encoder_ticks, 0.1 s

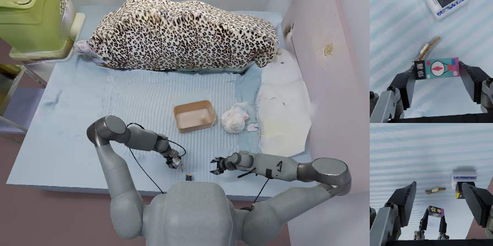R joints 50 31 -121 125 -125 21 14, 293 -130 140, 4 46 -89, -100 9 0, 57. L joints -41 -65 122 -103 -44 1 25, 313 85 68, -17 -28 -94, -85 53 0, 49. Camera 39 33 1354, 41 1 -91, 5 -100 1
2620,2396,666,3467,623,2292,2204,57,1582,1305,3432,871,1551,2063,2329,49

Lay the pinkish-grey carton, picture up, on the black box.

2620,2396,666,3467,623,2292,2204,58,1581,1361,3388,730,1438,2214,2210,39
